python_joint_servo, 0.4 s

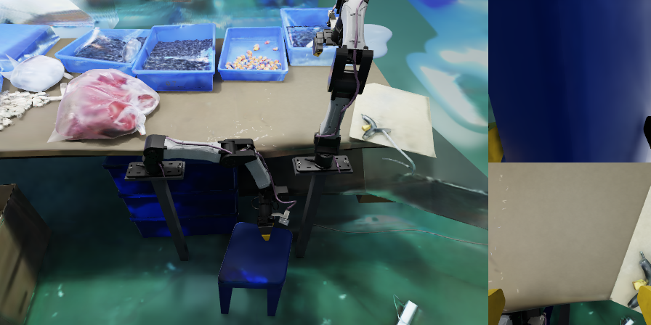R joints -12 78 98 -84 -6 -10, 274 -351 1009, 46 1 -89, 0 -100 -1, 94. L joints -86 193 124 -24 49 14, -94 -112 373, -76 -3 -65, -65 16 74, 94. Camera -757 -6 1520, 69 -1 -72, -3 -100 -1
right.servo_j([-0.211, 1.355, 1.716, -1.468, -0.106, -0.179])
right.gripper.move(0.094)
left.servo_j([-1.494, 3.372, 2.171, -0.411, 0.858, 0.237])
left.gripper.move(0.094)

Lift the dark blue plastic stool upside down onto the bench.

left.servo_j([-1.495, 3.460, 2.296, -0.495, 0.975, 0.226])
